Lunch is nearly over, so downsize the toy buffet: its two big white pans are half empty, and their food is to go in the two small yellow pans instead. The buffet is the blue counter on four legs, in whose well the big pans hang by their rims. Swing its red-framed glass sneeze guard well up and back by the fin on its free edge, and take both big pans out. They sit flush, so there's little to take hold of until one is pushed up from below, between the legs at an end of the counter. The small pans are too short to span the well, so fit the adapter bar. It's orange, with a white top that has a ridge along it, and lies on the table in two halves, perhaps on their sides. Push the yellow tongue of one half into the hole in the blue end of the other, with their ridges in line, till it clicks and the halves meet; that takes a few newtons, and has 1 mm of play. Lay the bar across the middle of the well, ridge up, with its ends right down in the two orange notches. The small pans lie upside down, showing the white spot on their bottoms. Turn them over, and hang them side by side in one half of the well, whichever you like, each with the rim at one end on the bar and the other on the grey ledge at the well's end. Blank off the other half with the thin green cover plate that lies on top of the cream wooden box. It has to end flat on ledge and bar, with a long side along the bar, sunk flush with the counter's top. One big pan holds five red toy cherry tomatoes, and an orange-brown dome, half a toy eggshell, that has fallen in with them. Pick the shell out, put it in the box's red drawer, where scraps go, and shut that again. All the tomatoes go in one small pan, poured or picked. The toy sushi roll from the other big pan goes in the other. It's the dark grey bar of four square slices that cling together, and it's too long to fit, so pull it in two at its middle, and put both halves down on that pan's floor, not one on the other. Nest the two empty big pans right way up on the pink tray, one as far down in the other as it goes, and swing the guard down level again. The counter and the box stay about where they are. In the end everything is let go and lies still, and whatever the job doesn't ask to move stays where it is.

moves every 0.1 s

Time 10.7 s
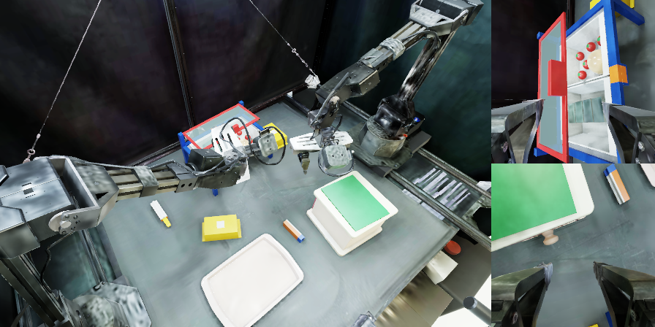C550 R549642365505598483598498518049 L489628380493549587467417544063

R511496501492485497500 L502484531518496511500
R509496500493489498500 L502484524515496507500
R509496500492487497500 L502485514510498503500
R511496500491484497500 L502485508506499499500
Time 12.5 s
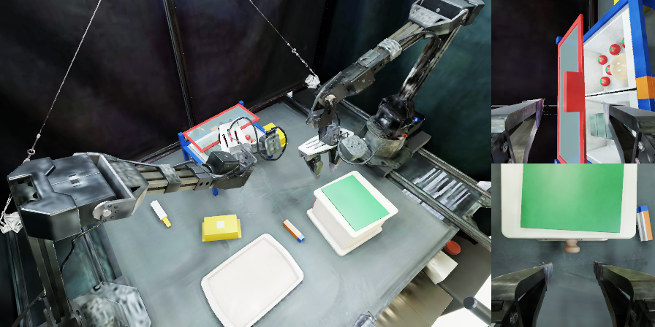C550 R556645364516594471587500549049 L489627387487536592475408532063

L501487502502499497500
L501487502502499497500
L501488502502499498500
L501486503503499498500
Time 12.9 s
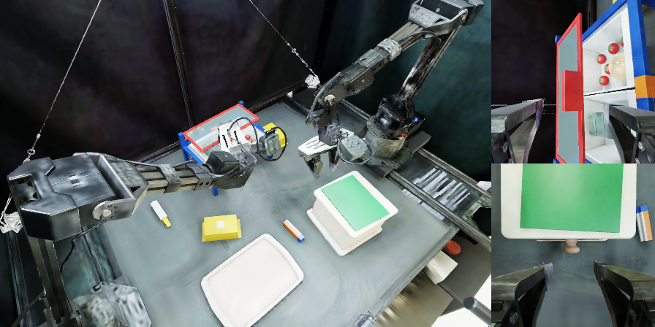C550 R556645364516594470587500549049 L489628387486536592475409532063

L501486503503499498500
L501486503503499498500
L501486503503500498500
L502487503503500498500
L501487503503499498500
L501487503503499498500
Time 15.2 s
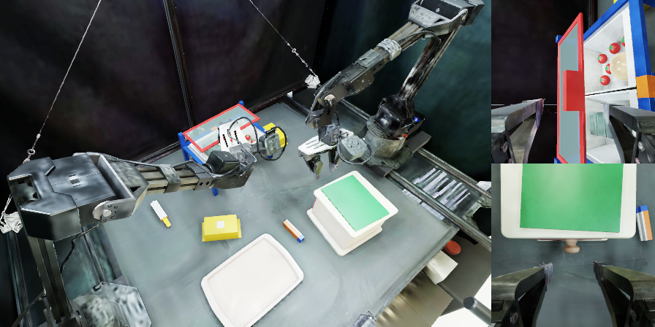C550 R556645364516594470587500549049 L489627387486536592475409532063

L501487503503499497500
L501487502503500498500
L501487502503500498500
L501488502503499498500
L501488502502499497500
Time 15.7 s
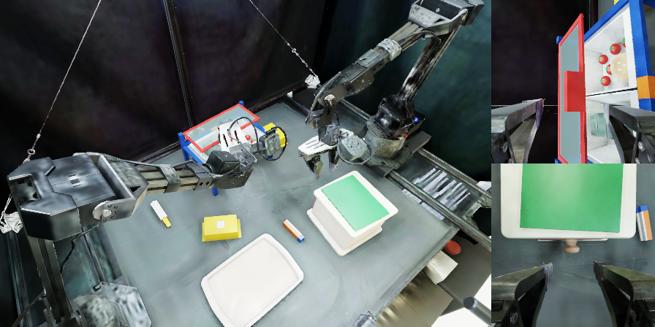C550 R556645364516594470587500549049 L489627387486536592475408532063

L501488502502499497500
L501489502502499497500
L501487502503499498500
L501487502503499498500
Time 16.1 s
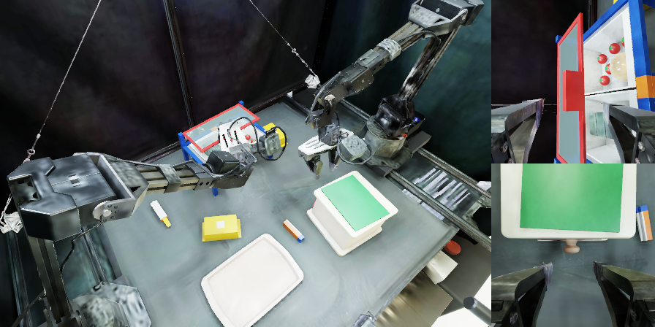C550 R556645364516594470587500549049 L489627387486536592475409532063

L501487502503500498500
L501487503503500498500
L501488503503499498500
L501488502503499497500
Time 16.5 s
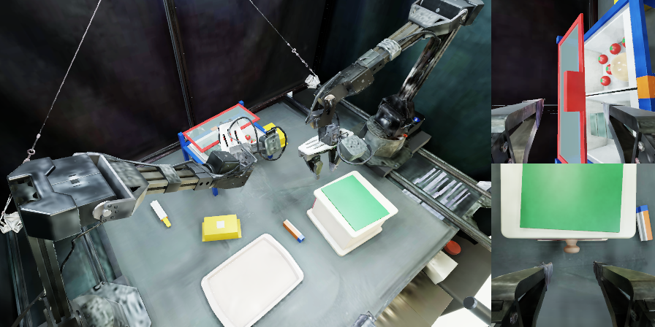C550 R556645364516594470587500549049 L489627387486536592475408531063

L501488502503499497500
R502509497 L501493515502500498500
R502516495 L501497526
R503515494 L499496525501500499500
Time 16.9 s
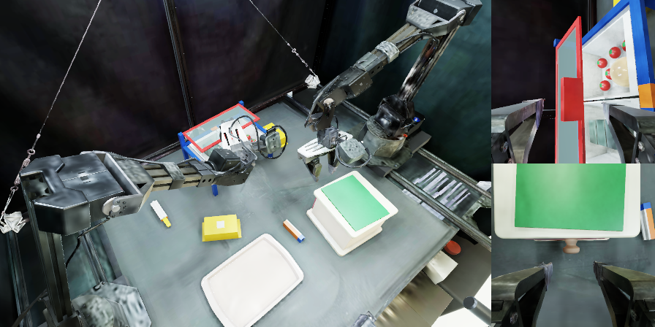C550 R556648364516594470588500548049 L490629391487536592475409532063

R504515493499499500500 L496494524
R504515493 L498493522502499498500
R504515494 L499493521503499498500
R504511495 L499491517503499498500
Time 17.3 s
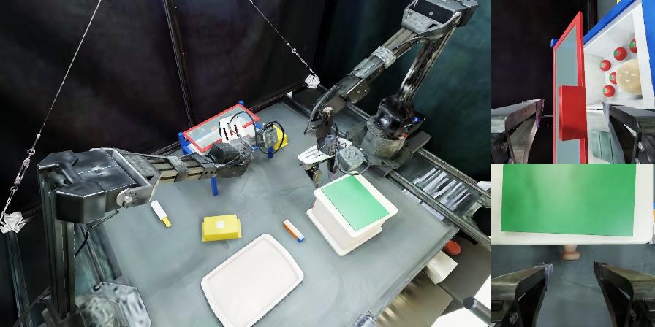C550 R557652362516594470588501548049 L489632397486537592476409533063

R504510495 L500488511503500498500
R504510495 L500487507503499498500
R503510495 L501487505503499498500
R503509496 L500486505503499498500
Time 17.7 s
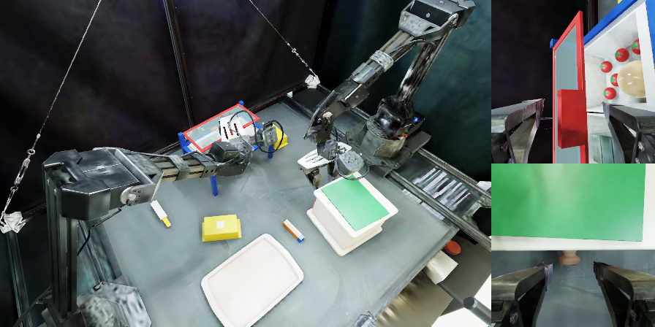C550 R557655361516594470588501548049 L489632398487537592476409533063

R504509495 L500486504503499498500
R504509495 L499486504503499498500
R504506496 L500486504503499498500
R503503497 L500486504503499498500
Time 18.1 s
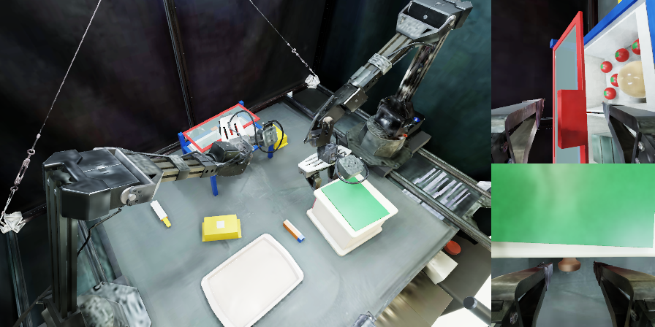C550 R558658360516594470588501548049 L489632398487537592476409533063

R503502498 L500486504503499498500
R502501498 L500486504503499498500
R503501498 L500486504503499498500
R502501498 L499487503503500498500
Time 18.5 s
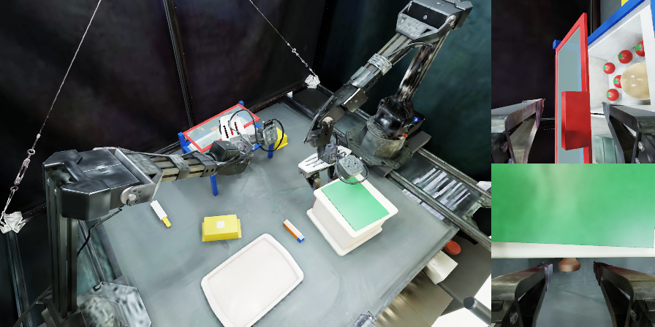C550 R558658360516594470588501548049 L489631399486536592475409532063

R503501498 L499489502
R502501498 L499491501
R502501498 L499492501
R502501498 L500492500
R502500499 L500492500
R502500499 L500492500
R502500499 L500492500
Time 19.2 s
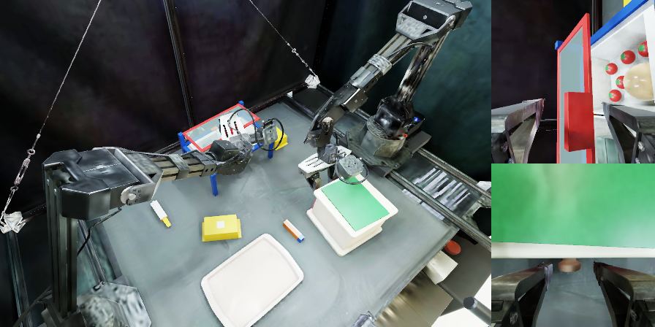C550 R558658360516594470588500548049 L489631399487535593475408531063

R502500499 L500492500
R502500499 L500494500
R501500498 L500496500
hold
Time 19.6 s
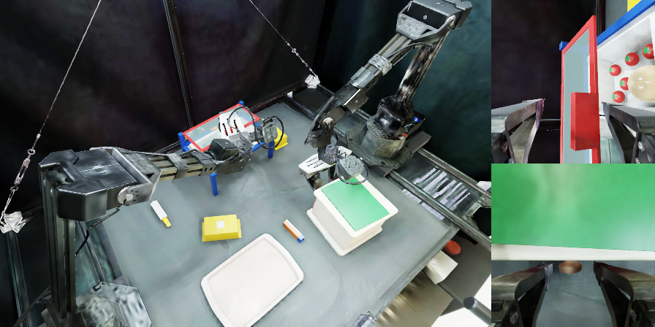C550 R558658360516594470587500549049 L489629399487535593474408531063

hold
hold
hold
R501500500500500501460 L496488502495499496483
R501500500500500501460 L492475504490499492483
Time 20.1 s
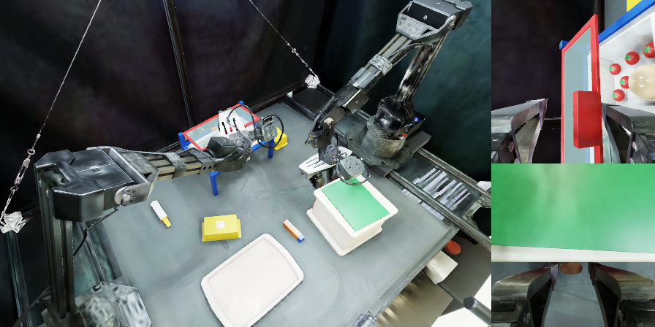C550 R558658360516594470587500549030 L488627399488539591473410534052

R500499500500500500465 L488466511488498490490
R499499500500500500476 L484464518488496489500
R499499500500500500476 L479468523487494489500
R498499500500500501476 L476470526486493489500
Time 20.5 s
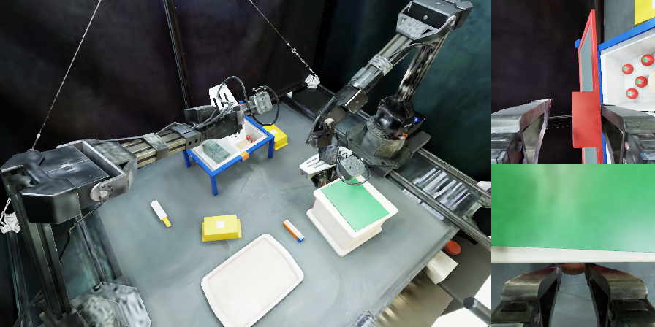C550 R559658360516594470587500549025 L484617404490554583463420547048

R493499510 L474475528485494489500
R488499520 L473480529484494489500
R483499528 L475491530485495489500
R481499531 L477499529486497489500
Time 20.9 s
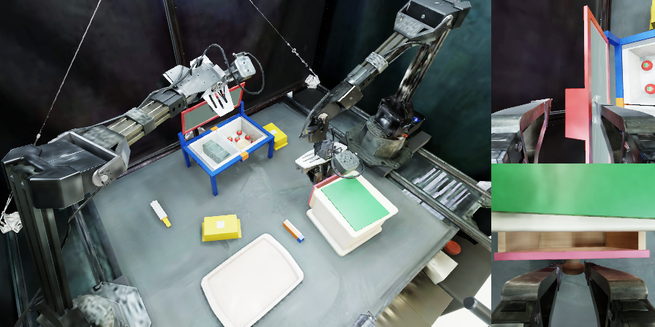C550 R556658366516594469587501549025 L476609412493569572451435558047

R481499531 L481504524489498491500
R481499531 L486506520491499493500
R481499531 L488509518492500494500
R481499532 L489510517493501494500
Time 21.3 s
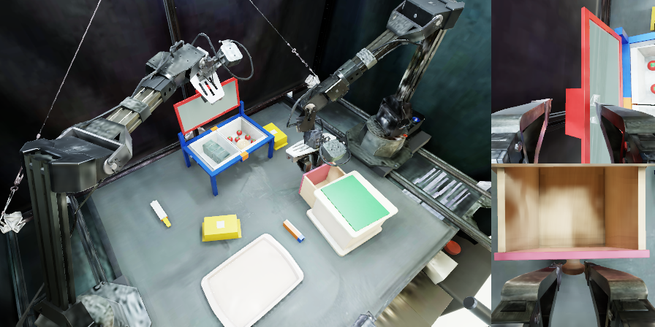C550 R550658375516594469587501549025 L470609418499577564445446564047

R486499522 L492509512496500496500
R491499512 L496507508
R494499505500500501524 L500496496
R496499503500500500524 L501486487
